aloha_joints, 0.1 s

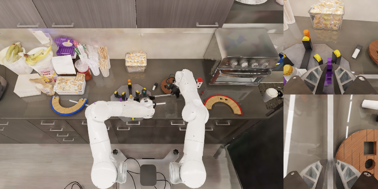R joints -165 79 112 -34 71 -9 68, 601 -197 54, 7 18 -98, 99 13 10, 10. L joints 156 77 -144 -99 -150 -20 62, 566 27 121, 80 10 -60, 13 -99 0, 8. Camera -111 26 1234, 51 1 -86, 1 -100 -1
[2.723, 1.336, -2.511, -1.733, -2.626, -0.344, 1.076, 0.10, -2.888, 1.371, 1.963, -0.595, 1.242, -0.159, 1.191, 0.12]

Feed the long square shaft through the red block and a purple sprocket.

[2.737, 1.355, -2.503, -1.724, -2.612, -0.358, 1.077, 0.00, -2.888, 1.372, 1.961, -0.595, 1.244, -0.160, 1.190, 0.00]
